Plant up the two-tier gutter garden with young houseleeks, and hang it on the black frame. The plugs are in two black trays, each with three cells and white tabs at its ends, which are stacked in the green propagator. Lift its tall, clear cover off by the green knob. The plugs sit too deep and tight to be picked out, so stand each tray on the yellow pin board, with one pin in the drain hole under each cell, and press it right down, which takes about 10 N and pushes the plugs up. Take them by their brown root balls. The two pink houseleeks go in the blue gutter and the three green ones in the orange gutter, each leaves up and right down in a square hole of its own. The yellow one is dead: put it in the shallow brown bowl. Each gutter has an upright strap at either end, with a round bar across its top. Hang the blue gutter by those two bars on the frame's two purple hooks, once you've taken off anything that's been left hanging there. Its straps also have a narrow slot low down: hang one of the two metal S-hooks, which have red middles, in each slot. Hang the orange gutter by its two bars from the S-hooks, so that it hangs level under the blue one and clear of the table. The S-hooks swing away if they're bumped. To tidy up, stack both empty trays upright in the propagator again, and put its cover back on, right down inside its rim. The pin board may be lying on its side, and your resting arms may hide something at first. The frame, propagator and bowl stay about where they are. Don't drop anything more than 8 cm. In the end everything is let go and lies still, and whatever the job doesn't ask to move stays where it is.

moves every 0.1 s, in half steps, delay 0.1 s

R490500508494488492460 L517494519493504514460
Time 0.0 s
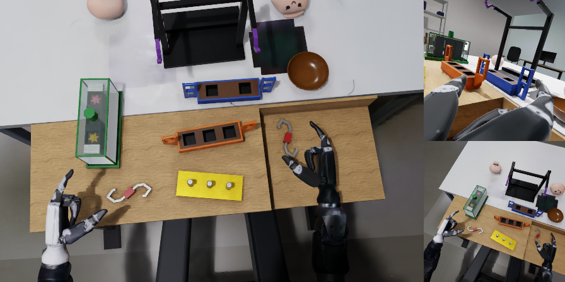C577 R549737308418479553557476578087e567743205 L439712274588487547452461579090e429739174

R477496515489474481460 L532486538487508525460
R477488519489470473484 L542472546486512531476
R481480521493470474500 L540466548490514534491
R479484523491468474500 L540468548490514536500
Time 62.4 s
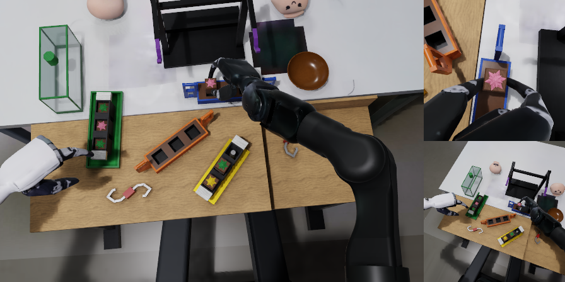C577 R498738344449586494480495598026e562670285 L437700285559580497553464577051e379680207

R500512498e486492501
R500512498e484490501
R496506500
R494508502
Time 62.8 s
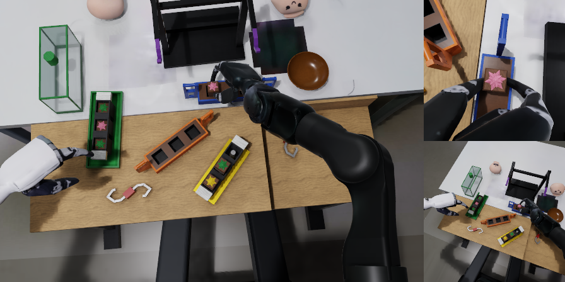C577 R499741344450586493480496598026e561670285 L437700285559580497553464577051e379680207

R498516500
R500518498
R500516496
R500510496e492498500
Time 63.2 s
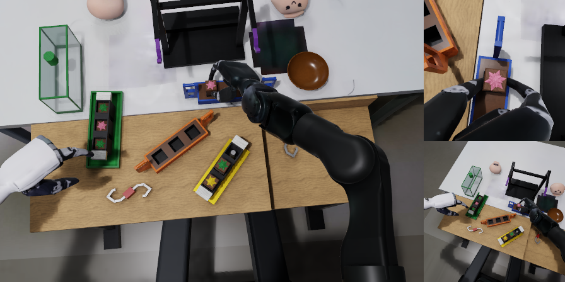C577 R498742344449586494480495598026e559671285 L437700285559580497553464577051e379680207

R500506496e494494500
hold
R496496500
hold
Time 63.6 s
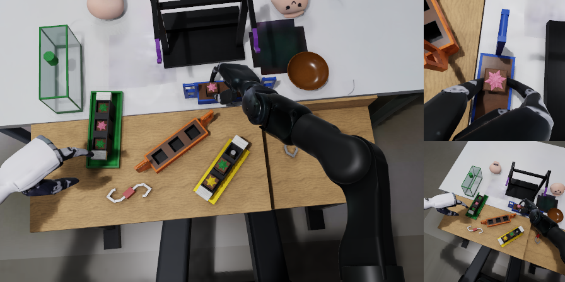C577 R499744344450586493479496598026e559671285 L437700285559580497553464577051e379680207

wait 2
R502500500500500500540
R502500500498500500540
R502500500500500500539
R500500500500500502518
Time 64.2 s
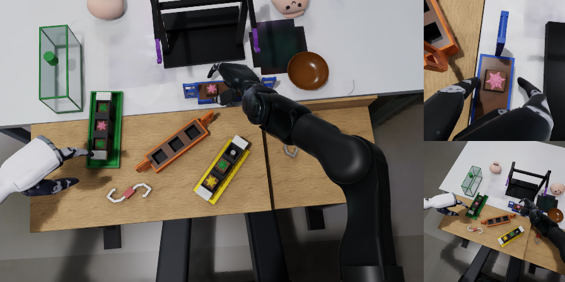C577 R499744344450586493479496598052e559671285 L437700285559580497553464577051e379680207

R500500500500500502508
hold
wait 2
R508484500
R516466501
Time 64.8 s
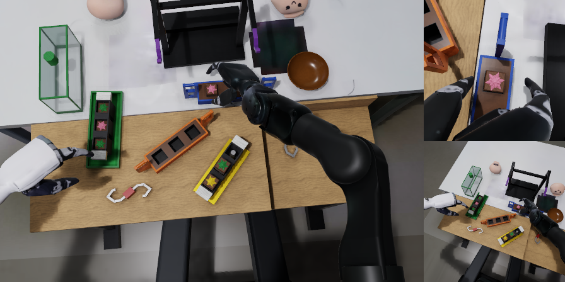C577 R498743344449586493479496598067e559670285 L437700285559580497553464577051e379680207

R520450499500498500500
R520438497502496502500
R519442475502486506500
R520448455502478510500
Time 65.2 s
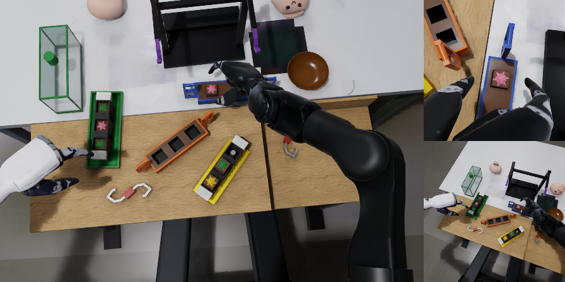C577 R500736341448585490475496597067e564664285 L437700285559580497553464577051e379680207

R519468471502486508500
R523470469500486508500
R518468453500476510500e546470492
R518472455500480508500
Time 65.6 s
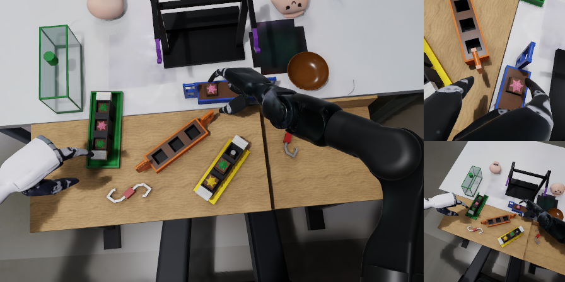C577 R502729332444581482462494592067e573658284 L437700285559580497553464577051e379680207

R522474457502480508500
R519474443502472510500
R520484457500480506500
R522488455498482508500
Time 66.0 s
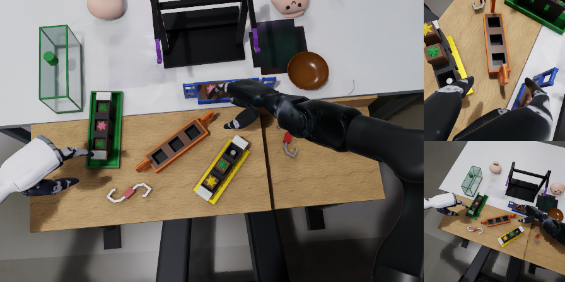C577 R504724321443577472447491584067e580654283 L437700285559580497553464577051e379680207

R519488441499472512500e555520485
R516494455500480508500e551526486
R524508455496484508500
R525512441496476508500
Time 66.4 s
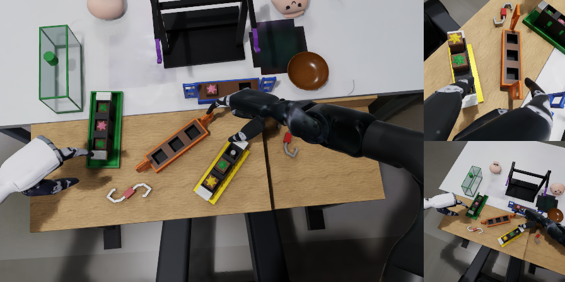C577 R505721311443573463434486574067e588656281 L437700285559580497553464577051e379680207

R518508453498482508500
R514506463498486506500e539540484
R510506460498484506500e539548482
R518516461496488506500
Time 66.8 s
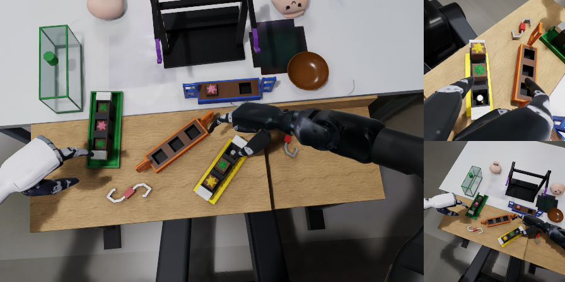C577 R507720302445570455425482563067e593660279 L437700285559580497553464577051e379680207

R519522475496494500500
R505518486
R496518492500498500500e512542491
R494518490e513550489
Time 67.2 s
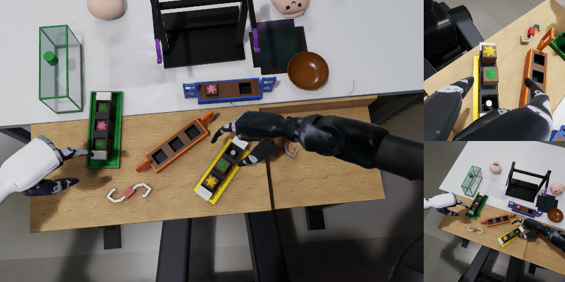C577 R509722298446569452422482560067e597665277 L437700285559580497553464577051e379680207

R503530488
R505534486
R498522490498498500500
R496518492e502534492
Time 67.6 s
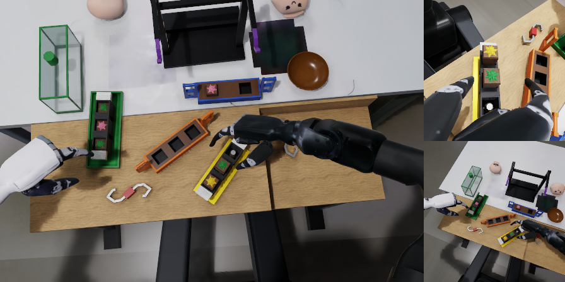C577 R508726297446568451422482560067e598672276 L437700285559580497553464577051e379680207

R496514494e506536490
R502516494
R504514494
R502508498
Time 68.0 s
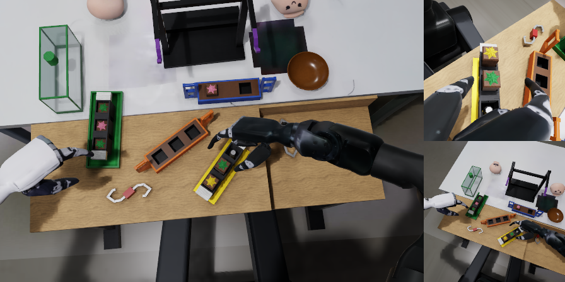C577 R507727296445567450422481560067e599675275 L437700285559580497553464577051e379680207

R500504500
R500504500
hold
hold
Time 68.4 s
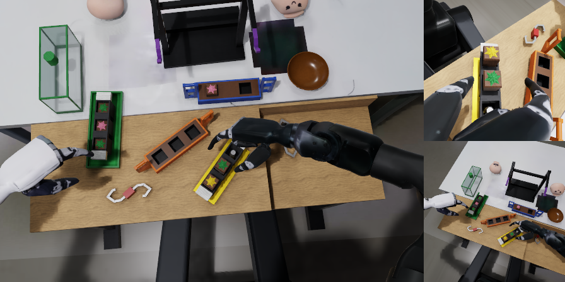C577 R508727296446568450422482560067e599676275 L437700285559580497553464577051e379680207

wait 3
R498512498
R496522496502498498500
R494520496
R492516496e498532492
R492514496e502534490
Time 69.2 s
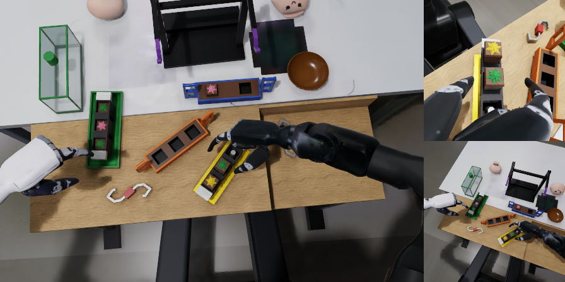C577 R507731295448569450421482559067e598678274 L437700285559580497553464577052e379680207

R494520490
R496524490
R496516494
R494514494
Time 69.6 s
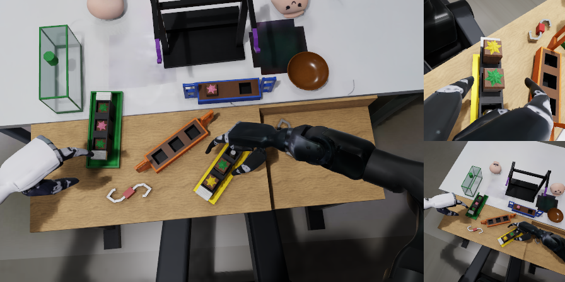C577 R506734294447569450421482559067e598683273 L437700285559580497553464577052e379680207

R496508496e500520492
R496504498e502518494
R500504498
R500504498
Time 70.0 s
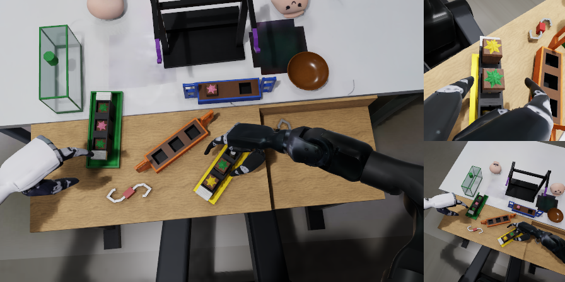C577 R505735294447569451421482559067e597685273 L437700285559580497553464577052e379680207

hold
hold
hold
R502498498500500502460
R504498496500500502460
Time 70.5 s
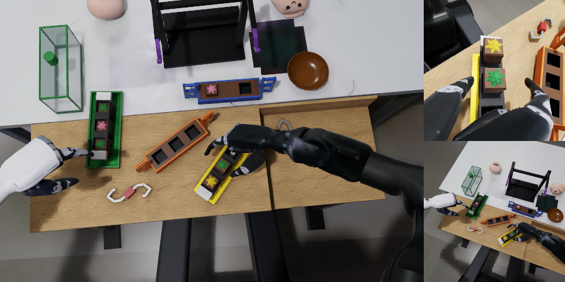C577 R506735294447569450421482559067e597686272 L437700285559580497553464577052e379680207

R504500498500500500460
R502500500500500500471
R502498500500500500478
R502498500500500500478
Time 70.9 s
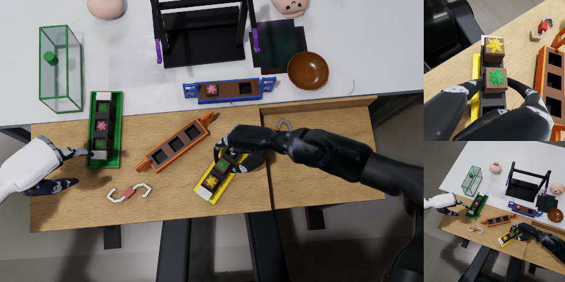C577 R506736294447569450421482559026e598686272 L437700285559580497553464577052e379680207

R502498500500500500478
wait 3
R498474500
R496452502500502500490
R468456508500508500490e492494508
R439474515502514500490e469512513
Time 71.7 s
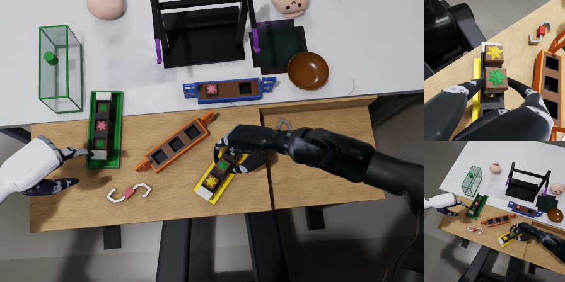C577 R505731294447569451422483561026e598684273 L437700285559580497553464577052e379680207

R446494499500508502490
R438502493498504502490
R428502505498512502490
R418500506498514502490
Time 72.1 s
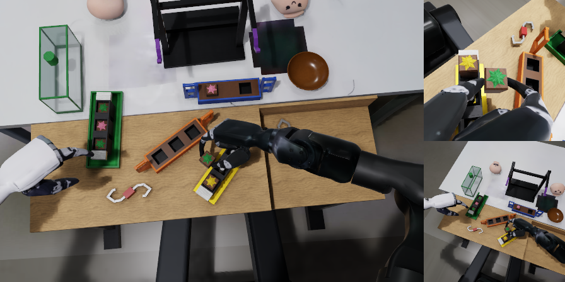C577 R496730297443569456428483567026e593686275 L437700285559580497553464577052e379680207

R438496497500506504490
R436496499500506502490
R429502511500514500490
R417498510500514502490
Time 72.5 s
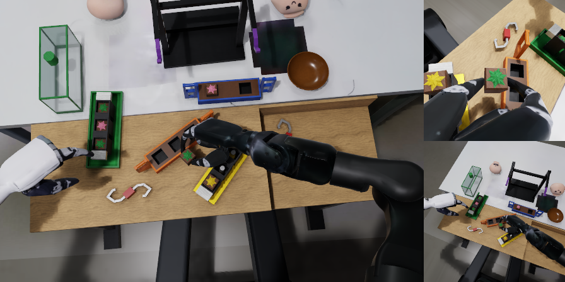C577 R486730298440569460433483572026e585688277 L437700285559580497553464577052e379680207

R436498497498506504490e443492515
R446504495498504502490e449488516
R452504506502506500490
R453502510502508502490
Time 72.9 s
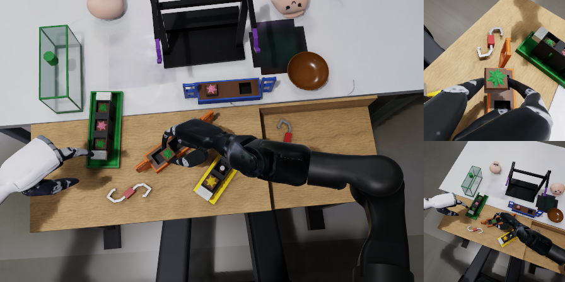C577 R474732300436569465439483578026e574689279 L437700285559580497553464577052e379680207

R462504498
R478512497e474484509
R490518498e480480509
R494510506
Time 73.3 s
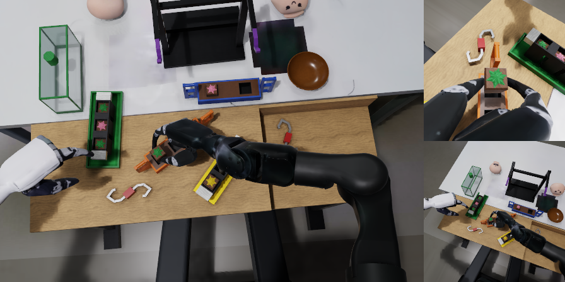C577 R469734300435568466441483579026e568689280 L437700285559580497553464577052e379680207

R492502506
R494510502
R494514500
R496518500e486490503
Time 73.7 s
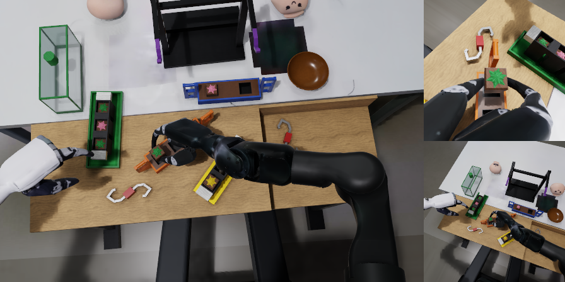C577 R468735301435568467442482579026e567688281 L437700285559580497553464577052e379680207

R496512500e488488505
R496498504
R494490506
R496496502
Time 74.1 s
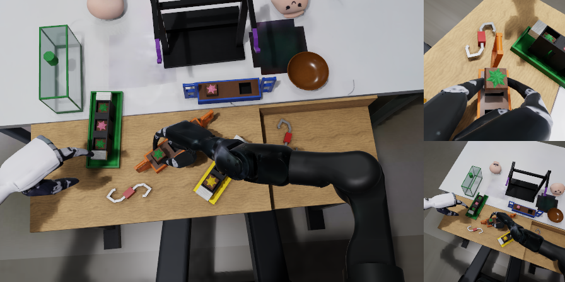C577 R468738300435569467441483579026e566687281 L437700285559580497553464577052e379680207

R496498502
R496498502
hold
hold
hold
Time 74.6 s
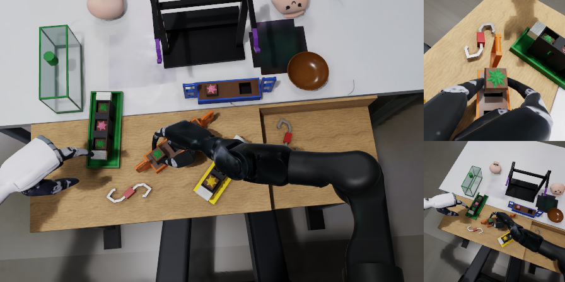C577 R468738300435569467441483579026e565687281 L437700285559580497553464577052e379680207

hold
R500504502500502500490
R500510504
R500512502498502498490
R500512498e492492504
R500510496e492490504
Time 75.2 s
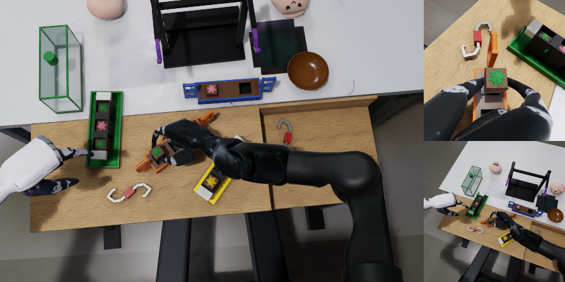C577 R468738301435569468443482580026e565687281 L437700285559580497553464577052e379680207

R498506498
R498506500
R500514498
R500514498
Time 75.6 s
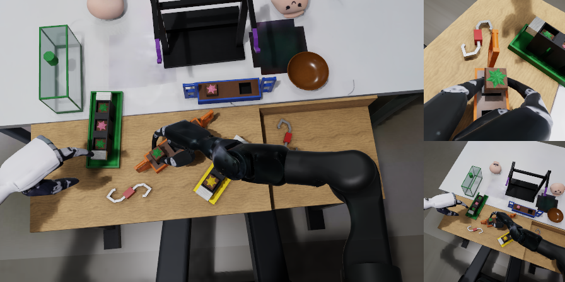C577 R467740301435568468443483580026e563687281 L437700285559580497553464577052e379680207

R502512498
R500508496e496494502
R502506496e496492502
hold
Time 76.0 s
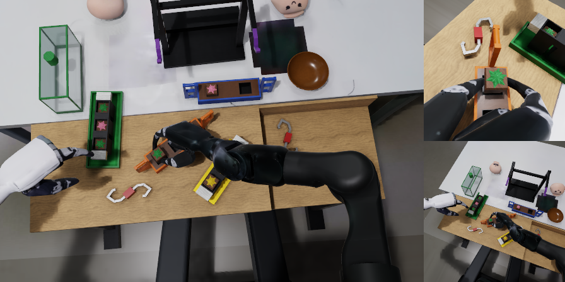C577 R468742301435569468443484580026e563687281 L437700285559580497553464577052e379680207

hold
hold
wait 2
R500500500500500500540
R500500500500500500540
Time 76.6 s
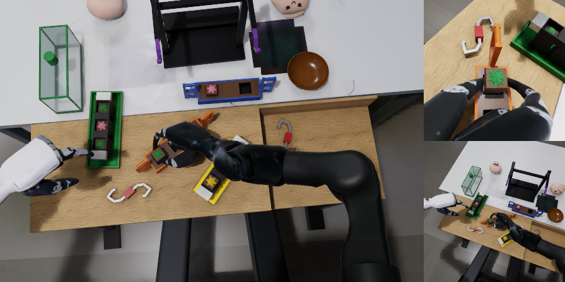C577 R468742301435569468443483580026e563687281 L437700285559580497553464577052e379680207

R500500500500500500539
R500500500500500500517
R500500500500500500508
hold
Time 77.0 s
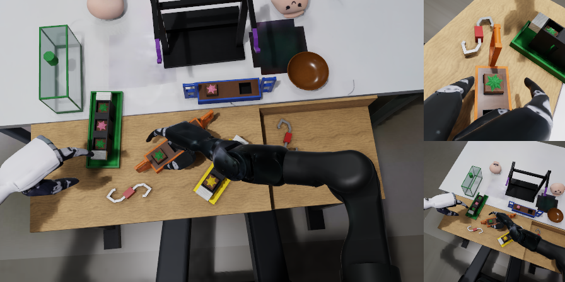C577 R468742301435569468443483580066e563687281 L437700285559580497553464577052e379680207

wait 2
R508488502
R516478505
R526462507
R531448512502500498500
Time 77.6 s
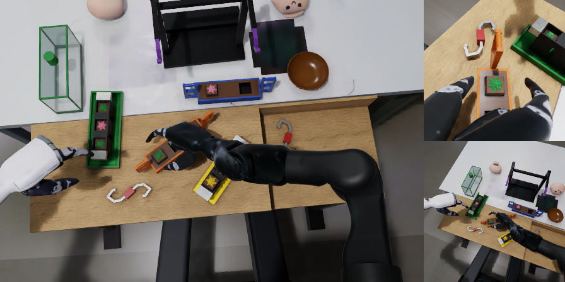C577 R468739300435568467442484580067e564684282 L437700285559580497553464577052e379680207

R548442500508494494500
R563442487512488491500
R571448481513486489500e556416505
R573456483515488489500e552416500
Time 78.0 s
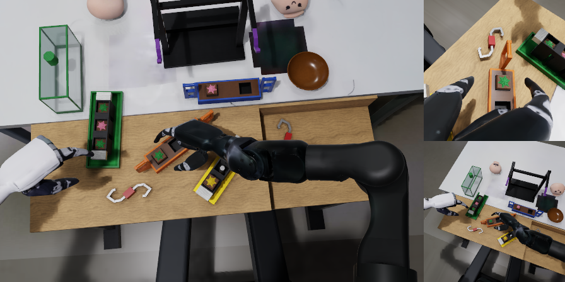C577 R477730297439572465437483576067e572674283 L437700285559580497553464577052e379680207

R561454489514490493500
R561462485514488493500
R569476477515486489500
R567484477513486489500
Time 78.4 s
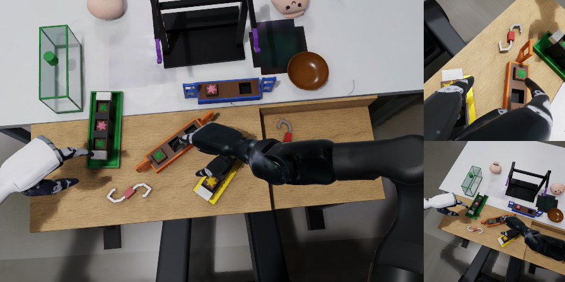C577 R487724293446577467430481569067e580663283 L437700285559580497553464577052e379680207

R559490481510488492500
R549494486508492494500
R541500486506494494500e518468491
R529498489506494494500e506470494
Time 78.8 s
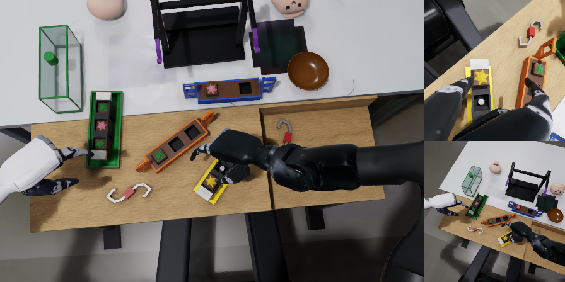C577 R499723288454583467423482561067e588657281 L437700285559580497553464577052e379680207

R508500496506496498500
R498508498
R498518496
R498518496
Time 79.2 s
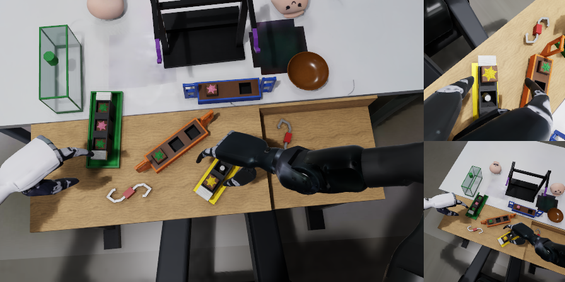C577 R501723287455584469422481559067e589654280 L437700285559580497553464577052e379680207

R498520494
R498520496e486502505
R500520496e484500505
R498510498
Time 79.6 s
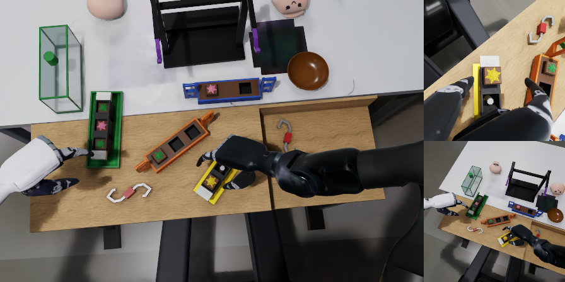C577 R501728285456584468422482560067e587656281 L437700285559580497553464577052e379680207

R494500500
hold
hold
hold
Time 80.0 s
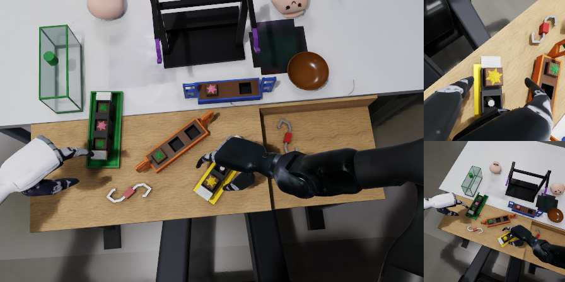C577 R501728285456584468421481559067e586656281 L437700285559580497553464577052e379680207

hold
R498512500500498498500
R496522498
R494520496
R496522492
R496520496
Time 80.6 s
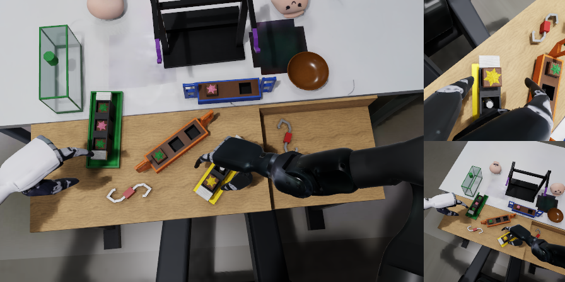C577 R500730285457584468421482559067e585658282 L437700285559580497553464577052e379680207

R498520496
R498520496
R498520496
R498520494
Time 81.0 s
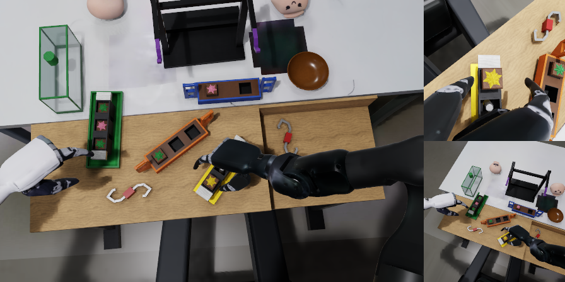C577 R499733285457584468421482559067e584660282 L437700285559580497553464577052e379680207

R498514494
R500508496e490496504
Re492494502
hold
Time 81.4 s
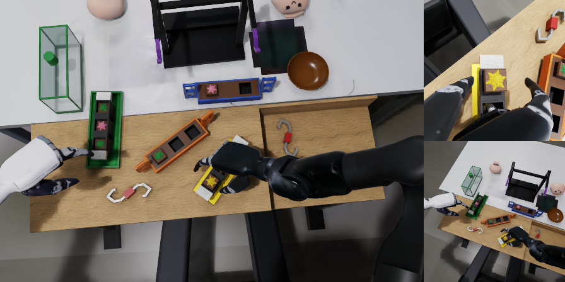C577 R499736284457584468421482559067e583662282 L437700285559580497553464577052e379680207

R498496500
hold
hold
hold
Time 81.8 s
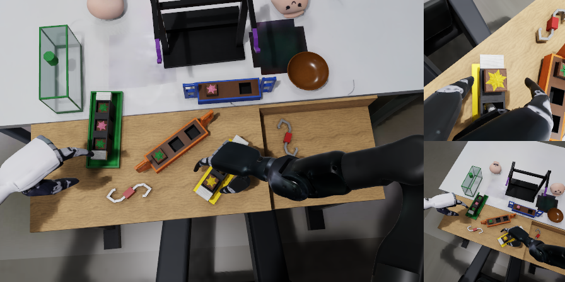C577 R499736284457584468421482558067e582661283 L437700285559580497553464577052e379680207

R500500500500498500460
R502500498500498500460
R502500498502500500460
R500500500502500500471
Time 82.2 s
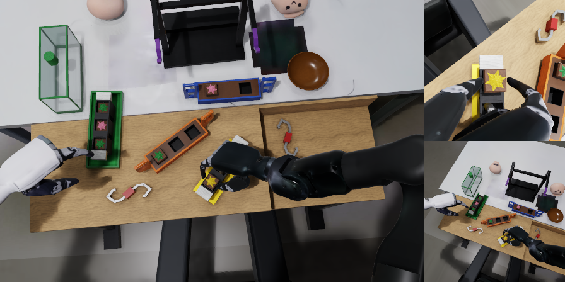C577 R499736284457584468421482558031e582661283 L437700285559580497553464577052e379680207

R500500500500498500477
R500500498500498500477
R500500498500500500477
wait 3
R504478502
R506456504
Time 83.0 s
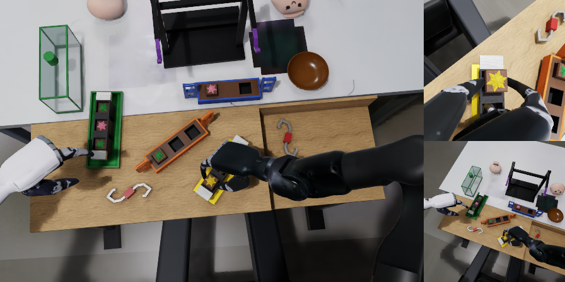C577 R499736284457584468421482558027e582661283 L437700285559580497553464577052e379680207

R521450525500508500490
R534454546502514500490
R547468558502520500490
R551474562500522500490
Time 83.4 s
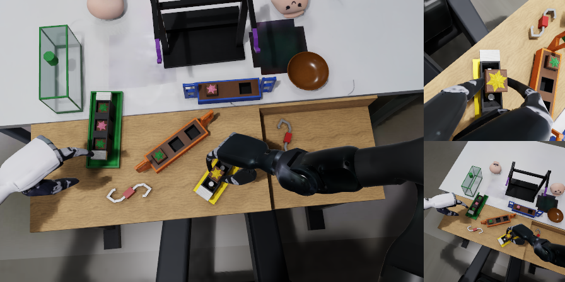C577 R503728289456584470423482562027e587655281 L437700285559580497553464577052e379680207

R553478565500522500490
R534484542502514500490
R534494542500516500490
R542498550498520500490
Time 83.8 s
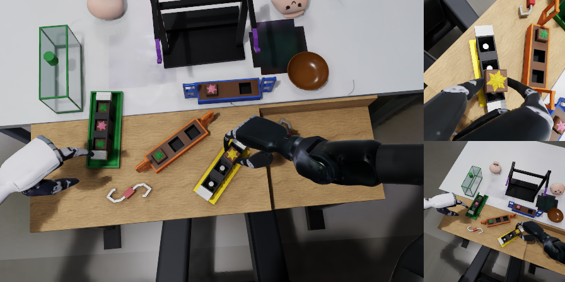C577 R511725298453585476431482570027e593651278 L437700285559580497553464577052e379680207

R551500560500522500490
R538502540500514500490
R536508538498514500490
R542510546498518502490
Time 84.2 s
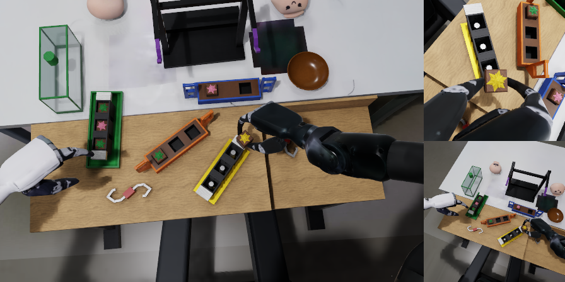C577 R518725307451585481439481577027e597651277 L437700285559580497553464577052e379680207

R551514556498522500490
R536510536498516500490
R534508536500514500490e518516491
R540510546498518502490
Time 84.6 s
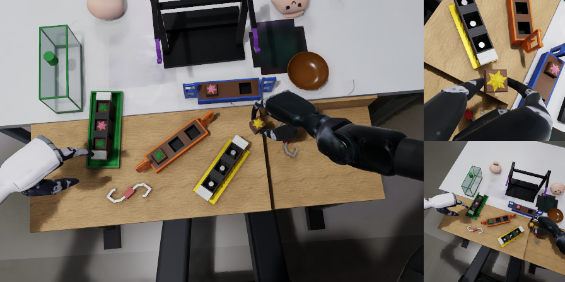C577 R525726316449585487447481583027e599653275 L437700285559580497553464577052e379680207

R553518557498522500490
R538516534498516500490
R534512534498514500490
R542512544498518500490
